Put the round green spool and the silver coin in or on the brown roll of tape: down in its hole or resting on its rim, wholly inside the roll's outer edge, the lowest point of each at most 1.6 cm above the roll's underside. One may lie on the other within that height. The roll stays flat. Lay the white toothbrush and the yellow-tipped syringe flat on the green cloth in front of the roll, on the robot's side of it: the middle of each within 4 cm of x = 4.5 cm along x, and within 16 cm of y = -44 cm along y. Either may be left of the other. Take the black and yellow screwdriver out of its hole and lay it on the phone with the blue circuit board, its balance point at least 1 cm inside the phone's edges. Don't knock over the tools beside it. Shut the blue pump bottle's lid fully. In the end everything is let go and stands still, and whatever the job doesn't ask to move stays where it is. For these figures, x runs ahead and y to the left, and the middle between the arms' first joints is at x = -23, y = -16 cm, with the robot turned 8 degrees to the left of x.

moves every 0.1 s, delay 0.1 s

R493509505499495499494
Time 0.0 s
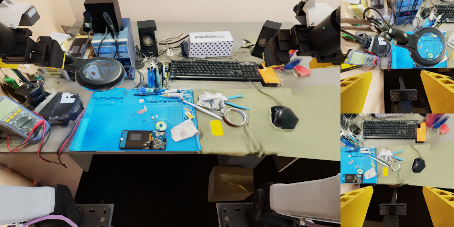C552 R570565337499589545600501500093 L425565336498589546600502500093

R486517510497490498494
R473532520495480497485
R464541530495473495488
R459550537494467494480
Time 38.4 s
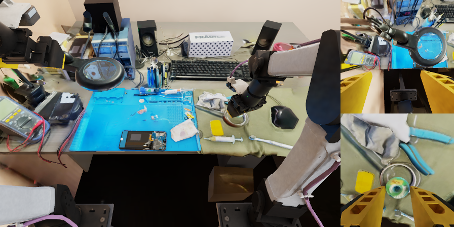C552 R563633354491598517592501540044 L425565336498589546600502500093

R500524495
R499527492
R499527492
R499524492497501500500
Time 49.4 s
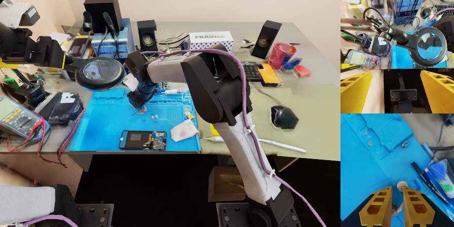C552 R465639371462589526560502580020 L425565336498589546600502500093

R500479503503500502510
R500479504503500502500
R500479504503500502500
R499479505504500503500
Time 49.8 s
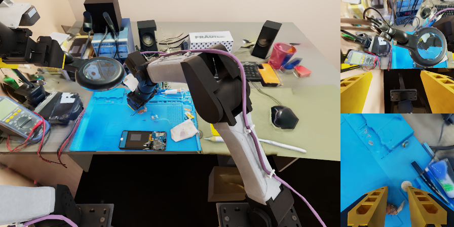C552 R465639371462589526560502580034 L425565336498589546600502500093

R499479505504500503500
R499479505504500503500
R500480504504500502500
R500480504504500502500
R499481505504500503500
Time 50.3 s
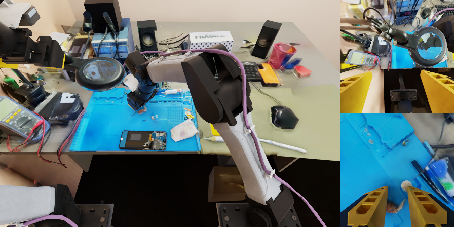C552 R465639370463589525560502580034 L425565336498589546600502500093

R498484506504500503500
R498491504503500502500
R498499503
R499503502
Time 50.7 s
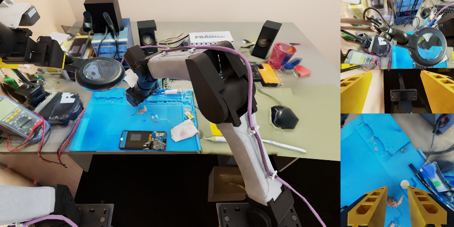C552 R465634371461588528560501580034 L425565336498589546600502500093

R499503502
R499502502
R498501503
R498500503
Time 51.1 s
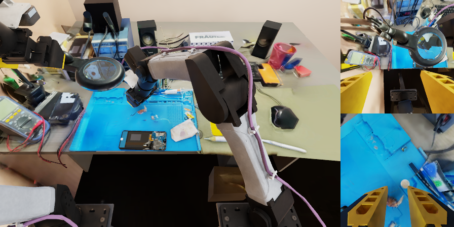C552 R465634371461588528560501580034 L425565336498589546600502500093

R498501502
hold
hold
R500502500
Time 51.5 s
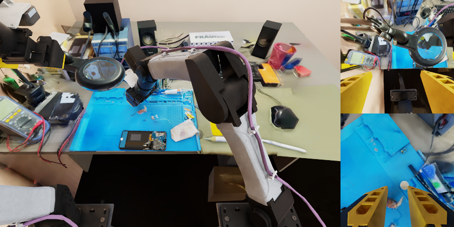C552 R465634371460587529560501580034 L425565336498589546600502500093

R500502500
R500502500
R500502500
R500502500
hold
R500502500
R500505498
R500508497
R500513497
R502519497
R501520497
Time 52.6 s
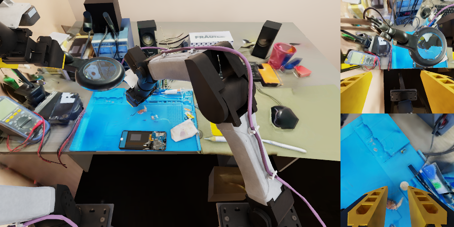C552 R465635371460587529560501580034 L425565336498589546600502500093

R501520498
R501517498
R501516498
R502516497
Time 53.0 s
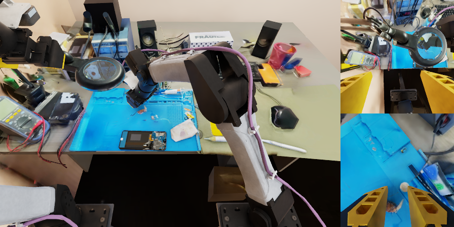C552 R465636372459586530560500580034 L425565336498589546600502500093

R502516496497500498500
R502517496497500498500
R502517496497500498500
R502515496497500498500
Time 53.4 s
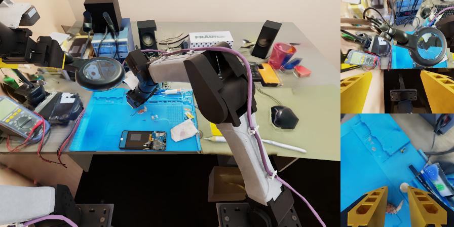C552 R465637372460586530560500580034 L425565336498589546600502500093

R502509497
R501503498
R501503498
R501503498
R501503498
R501503498
R501503498
R501503498
R501502498
R501502498
R501502498
R501503498
R501503498
R501503498500500500494
R501503498500500500494
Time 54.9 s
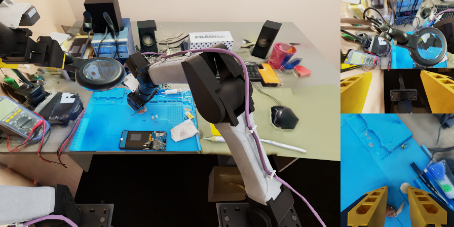C552 R465639371460587529560500580033 L425565336498589546600502500093

R501503498499500500488
R502503497498500499488
R502503496498500499488
R502503496498500499489
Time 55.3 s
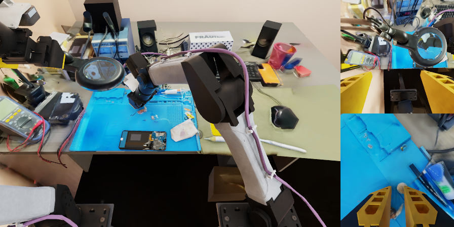C552 R465639372460586531560500580018 L425565336498589546600502500093

R502503496498500499493
R502503496
R502503496
R502503496
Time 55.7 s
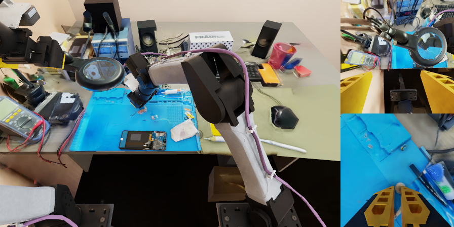C552 R464639372460586531560500580008 L425565336498589546600502500093

R502502497
R502502497
R501502497
R502502497
R502502497
R501502497
R502502498
R501502497
R501502497
R502502498
R501502497
R502502497
R501502498
R502502497
R501496498
R501491499
R502487500
R503482501
R505479501
R506476503
R504476504
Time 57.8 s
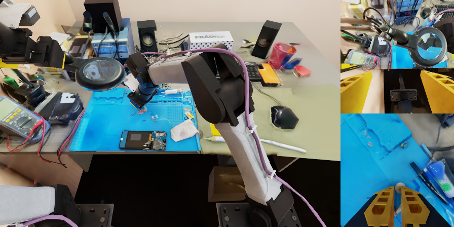C552 R465639371461588529560500580008 L425565336498589546600502500093

R502476504
R501476506
R500476506502499502500
R499476507502499502500
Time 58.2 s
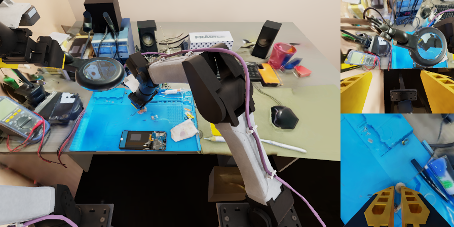C552 R466639370463589527560501580008 L425565336498589546600502500093

R499476507503499503500
R497477509504500504500
R496477511505500504500
R495477512506500505500
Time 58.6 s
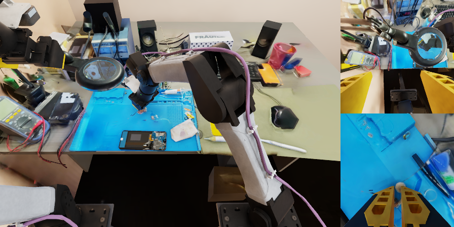C552 R468639368465591524560502580008 L425565336498589546600502500093

R492478512506499505500
R491479511506499505500
R491483510506499504500
R493490506504500503500
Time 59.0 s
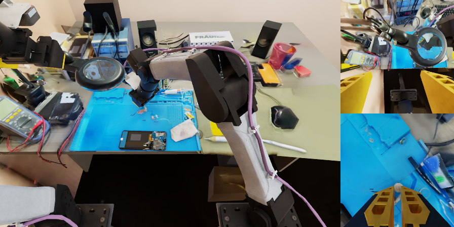C552 R468636370463589526560502580008 L425565336498589546600502500093

R495496504503500502500
R496500504
R496501503
R497501502
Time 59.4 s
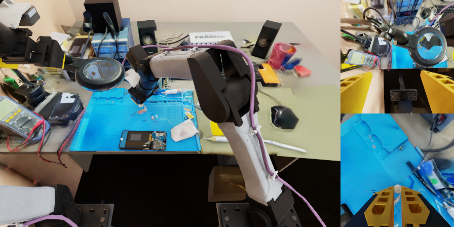C552 R467633371462588528560501580008 L425565336498589546600502500093

R499502500
R500503499
R500503499
R501504498
